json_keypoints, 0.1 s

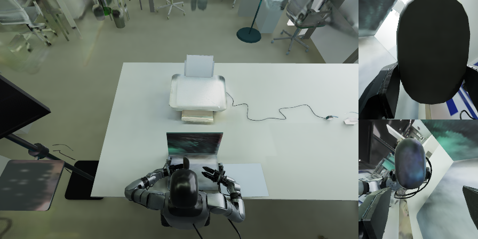R 198 -113 112, 39 92 10, 59 -16 -79, 76. L 208 4 124, 22 -96 16, -64 -2 77, 64. Camera -92 21 1204, 51 2 -86, 3 -100 -1
{"right": {"points": [151.0, -222.7, 100.5, 169.6, -105.0, 150.5, 226.0, -120.8, 74.2]}, "left": {"points": [181.7, 119.4, 105.4, 180.8, 3.1, 157.0, 234.5, 4.5, 91.9]}}

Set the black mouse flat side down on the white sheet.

{"right": {"points": [156.2, -213.2, 100.1, 172.1, -96.4, 153.3, 231.3, -110.1, 78.6]}, "left": {"points": [181.7, 119.6, 105.3, 193.9, 3.7, 141.1, 221.7, 4.4, 107.7]}}
